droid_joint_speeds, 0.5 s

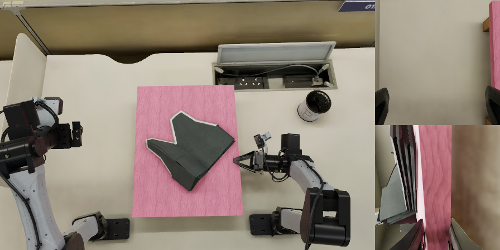R joints -6 82 27 -26 -74 8, 210 -172 99, 15 95 -27, -1 -28 -96, 25. L joints 13 76 97 -83 6 12, 272 355 313, 48 1 -88, -1 -100 -1, 98. Camera 9 8 1126, 31 -1 -95, -3 -100 0

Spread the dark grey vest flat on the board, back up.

[-0.38, 0.36, 0.59, -1.38, 0.25, -1.33, 0.60, -1.22, -0.14, -0.27, 0.12, -0.49, -1.43, 0.18]
